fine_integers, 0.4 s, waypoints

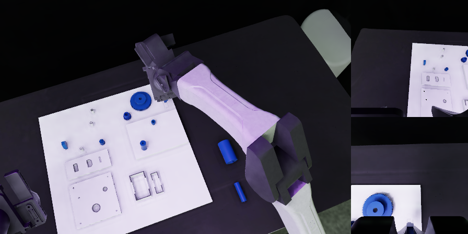R 533 -115 55, 52 -4 -85, -7 -100 0, 9. L 340 252 216, 74 1 -68, 1 -100 0, 74. Camera 157 10 761, 39 -16 -91, -40 -92 -1
53293,-11521,5462,30060,-1122,8473,907,34049,25184,21572,-28725,-97,-12612,7400

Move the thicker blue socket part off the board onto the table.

46771,-8358,13550,30099,-1070,8327,0,34037,25186,21537,-28732,-99,-12593,7400
